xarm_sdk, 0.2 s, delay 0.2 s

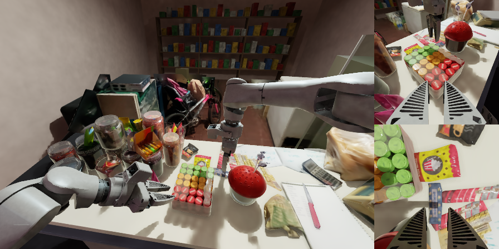R 559 -162 68, -1 -3 -100, 91 -41 0, 51. L 384 90 108, 40 -63 -67, -85 -53 0, 36. Base. Camera 54 24 627, 84 0 -55, -1 -100 0
right.set_servo_cartesian([558.6, -162.5, 67.8, 179.7, 1.9, 65.8])
right.set_gripper_position(364)
left.set_servo_cartesian([384.5, 89.9, 107.8, 179.8, -48.0, -57.6])
left.set_gripper_position(252)
base.move(0.0, 0.0, 0.0)

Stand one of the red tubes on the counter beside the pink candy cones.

right.set_servo_cartesian([547.5, -169.2, 30.9, 180.1, 3.8, 65.3])
right.set_gripper_position(379)
left.set_servo_cartesian([385.9, 87.2, 86.2, 179.7, -47.9, -57.4])
base.move(-0.2, 0.1, 0.0)
